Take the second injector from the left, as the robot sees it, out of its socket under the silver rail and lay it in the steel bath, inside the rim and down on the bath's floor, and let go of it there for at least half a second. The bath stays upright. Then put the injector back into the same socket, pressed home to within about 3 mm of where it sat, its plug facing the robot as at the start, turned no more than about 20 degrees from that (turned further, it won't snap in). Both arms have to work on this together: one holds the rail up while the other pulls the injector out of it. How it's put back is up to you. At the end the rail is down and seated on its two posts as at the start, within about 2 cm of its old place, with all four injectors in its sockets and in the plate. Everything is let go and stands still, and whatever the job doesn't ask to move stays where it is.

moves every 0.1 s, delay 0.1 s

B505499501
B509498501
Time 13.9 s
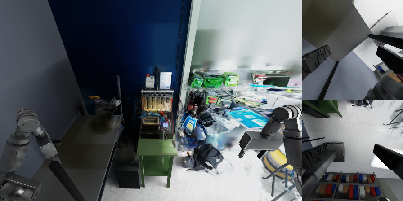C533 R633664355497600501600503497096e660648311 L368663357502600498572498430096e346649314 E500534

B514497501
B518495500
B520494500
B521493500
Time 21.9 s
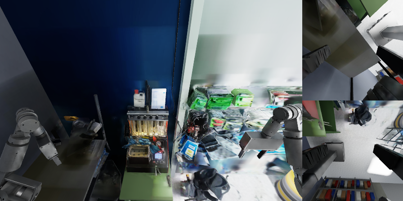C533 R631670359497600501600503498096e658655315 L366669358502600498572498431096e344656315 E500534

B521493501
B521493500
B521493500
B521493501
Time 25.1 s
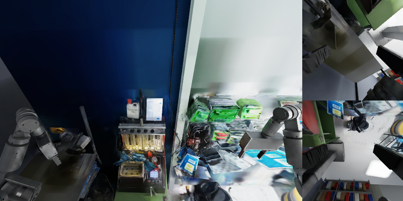C534 R631664356497600501600503497096e658649311 L367663357502600498572498431096e344649314 E500534

hold
hold
hold
hold
R494500502501501502460 L504501502502499499460
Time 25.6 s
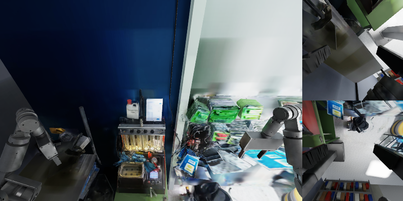C534 R631664355497600501600503497096e658649311 L367663356502600498572498431096e345650313 E500534

R489501504502502503460 L509501503503499499460
R478502508504504506464 L517503506506497498467
R470503512505505509476e490507496 L524504509509496496480e497505491
R459504516506506513491e486510493 L533506511513495495493e499508486
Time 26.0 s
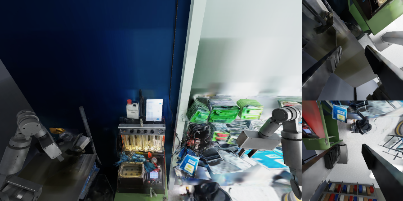C534 R624664358490599506599511493042e654651310 L372664359505600506574501433045e347652311 E500534

R451505519508508515500 L539507514515494495500
R446505519509509516500 L545508515517494493500
R445505519509509517500 L547508516518493493500
R445505520509509517500 L556510514518492491500
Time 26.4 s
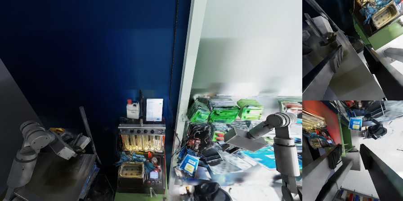C534 R603670369470593522593534483037e643662306 L388670369511594532580511441041e362664304 E500534

R445506519508509517500 L557510513517493491500e597514437
R444506519508509517500 L555510513517493491500
R444505519509509517500 L551509514518493492500
R445505519509509517500 L549510513517493493500
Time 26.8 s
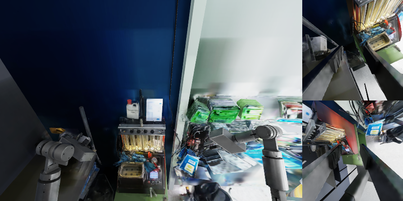C533 R579672379452578541578559478037e628670294 L411673377517579559588514455041e398672279 E500534

R445506519508509517500 L549510514517493493500e498504445
R444506518508508517500 L550510514517493493500e491502454
R444506518508508517500 L548511513517493494500
R444506518508509516500 L548510514518493493500
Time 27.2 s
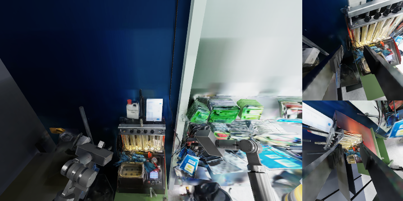C533 R555673389441556558556580479037e612674279 L432676384516557580594515470041e400674257 E500534

R444506518509509516500 L549510514518493493500e507496481
R444506518509509517500 L549511514517493493500e507497495
R445507518508508517500 L549510516518494494500
R445506518508508517500 L547509515517494494500
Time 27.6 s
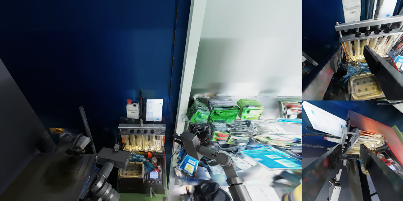C533 R532675399440531573532594486037e597673268 L452679391511531594598510485041e404672251 E500534

R446505519508509516500 L546508515516494494500e494504549
R452505515507507513500 L539505514515495495500e493502555
R475505507503502506500e530505533 L519500508508499499500
R479503505503501504500e540500551 L516501506506498499500
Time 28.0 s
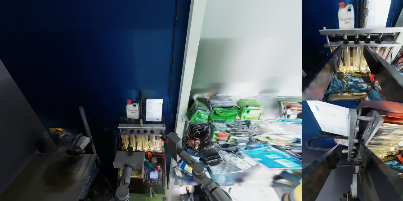C533 R512675406444510582509599494037e598673275 L468682396505510599600503495041e406672265 E500534

R485502507503503505500 L511501504504498498500
R489506507504502502500 L510499504503499499500e501497518
R486502507503502504500 L509501504504498499500e502496521
R487500505503501502500 L510500504504499499500
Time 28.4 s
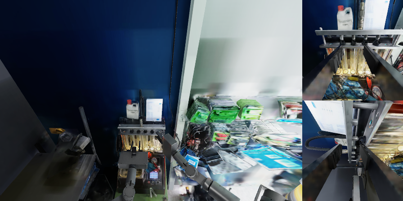C533 R506677409447503585502600498037e608672291 L473682398502504600600501498041e408670272 E500534

R491500503502501502500 L507500503
R495500501 L504500501
R498499500
R499500500
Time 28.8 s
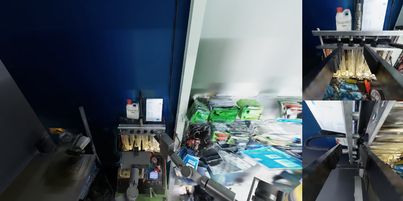C533 R503677410448500586499600500037e607670296 L475682399501501600600501499041e410669276 E500534

hold
hold
hold
R497499503500501500494 L499499500501500500500
R494498507500501500494 L498499500
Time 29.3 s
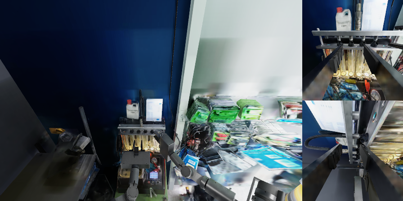C533 R503677411448500586499600500035e607670297 L475682399502501600600501498041e410669276 E500534

R487497512 L497499500
R483496517 L496498500
R483496518 L496498500500501500500e490502504
R485497517500501500500 L496499500e490502505
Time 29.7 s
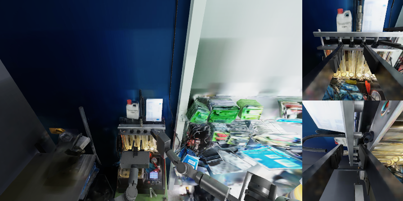C533 R498676416449500586499600500032e601666301 L474682399502501600600500498041e408669276 E500534

R488497516 L497499500
R489498515 L498499500
R493499512
R495499508 L498500500
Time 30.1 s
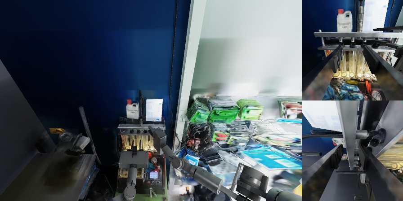C533 R493676423450500586499600500032e595662308 L473681399502501600600500498041e406670277 E500534

R497499505
R497499503 L499499500e494501505
R499500502 Le494501505
hold
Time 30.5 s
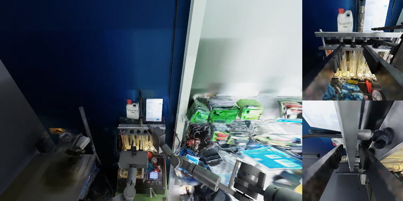C533 R492676425450500586499600500032e593660310 L473681399502501600600500498041e405670278 E500534

hold
hold
hold
hold
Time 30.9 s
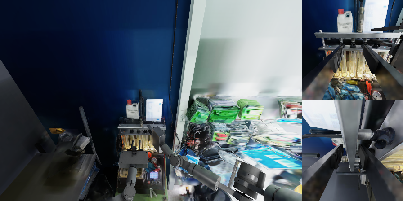C533 R492676425450500586499600500032e593660310 L473681399502501600600500498041e405670278 E500534

R500500500500500500487
R500500500500500500487
R500500500500500500495
hold
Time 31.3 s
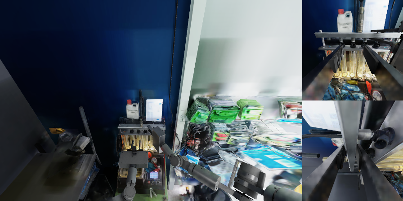C533 R492676425450500586499600500020e593660310 L473681399502501600600500498041e404670278 E500534

hold
hold
R500500500500500500481
R500500500500500500481
R500499500500500500484
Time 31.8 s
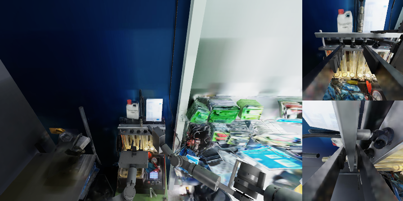C533 R492676425450500586500600500017e593660310 L473681399502501600600500498041e404670278 E500534

R500499500500500500484
R500500500500500500484
R500496501
R501492501
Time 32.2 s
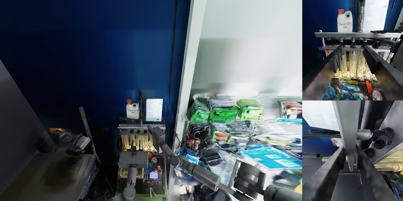C533 R492676425450500586500600500017e593660310 L473681399502501600600500498041e404670278 E500534

R501488501
R501486502
R501484501
R501483500
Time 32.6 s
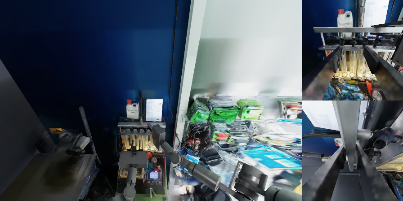C533 R492670425450500586500600500017e593660309 L473681399502501600600500498041e404670278 E500534

R500483500
R500483500
R500487493
R499491486
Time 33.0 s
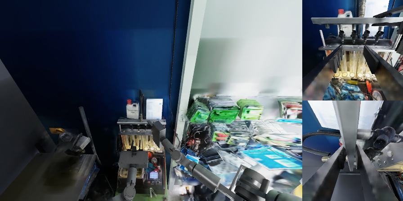C533 R492663425450500586500600500017e592662305 L473681399502501600600500498041e404670278 E500534

R499495481
R499498479
R499500484
R499500489
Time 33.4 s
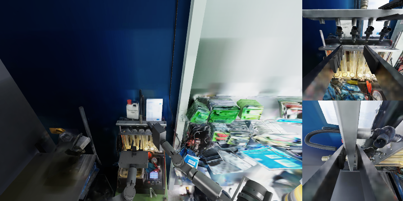C533 R492661418450500586500600500017e590665296 L473681399502501600600500498041e404670278 E500534

R499499493
R499499496
hold
hold
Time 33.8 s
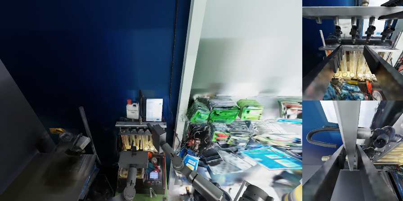C533 R491661415450500586500600500017e589666293 L473681399502501600600500498041e404670278 E500534

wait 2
L500498504
L500495509501501500500
L500490518
L500486524
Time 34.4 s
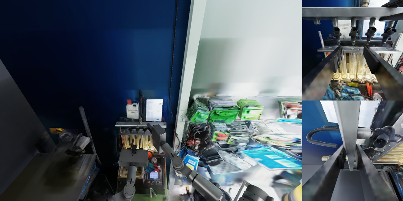C533 R491661415450500586500600500017e589666293 L473679402503500600600501497041e404670280 E500534

L500487525
L501491523e499493524
L501495522e498493524
L501497522
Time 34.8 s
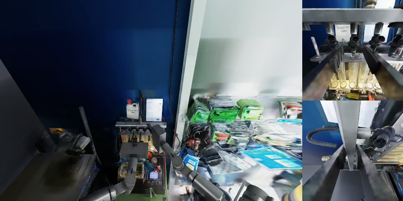C533 R491661415450500586500600500017e589666293 L473675412503500600600500497041e405667289 E500534

L500499517
L500499512
L500499507
L500499504
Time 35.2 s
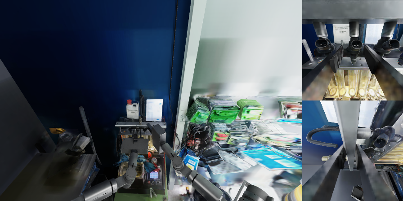C533 R491661415450500586500600500017e589666293 L473675418503500600600501497041e406665294 E500534

hold
hold
hold
hold
L500500500501501499460
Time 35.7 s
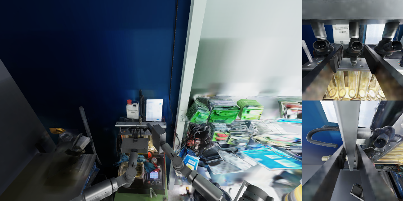C533 R491661415450500586500600500017e589666293 L473675419503500600600501497041e407665295 E500534

L500500500501501499460
L500501500500500500474
L500501500500500500474
L500500500500500500474
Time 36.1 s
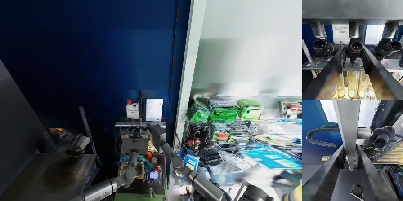C533 R491661415450500586500600500017e589666293 L474675419504499600600500496027e406665295 E500534

L500504500
L500508500
L500510499
L501510499
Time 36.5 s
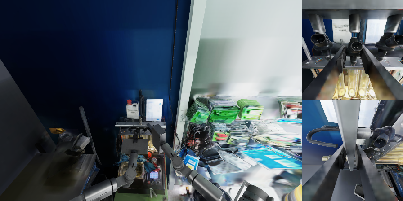C533 R491661415450500586500600500017e589666293 L473677419504499600600500496027e406665295 E500534

L501509494497500500490
L500508488495500500490
L499511476490500500490
L499512466486500501490
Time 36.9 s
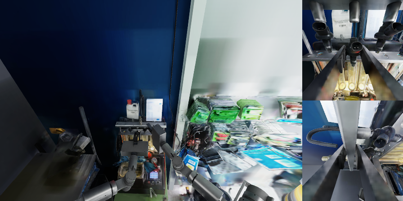C533 R491661415450500586500600500017e589666293 L473681415504506600600500496027e406666291 E500534

L496519465481499500490e499509468
L494526467477499500490e502506473
L494529472476501500490
L491533477475500499490
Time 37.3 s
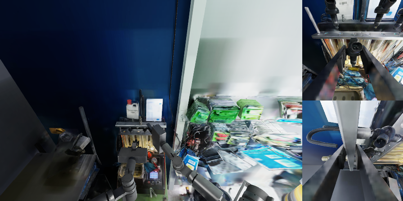C533 R491661415450500586500600500017e589666293 L471690401503535593600501497026e407669279 E500534

L490533479475499499490
L491533479475500500490e504497509
L491532479474500500490e499497519
L490531481475500500490
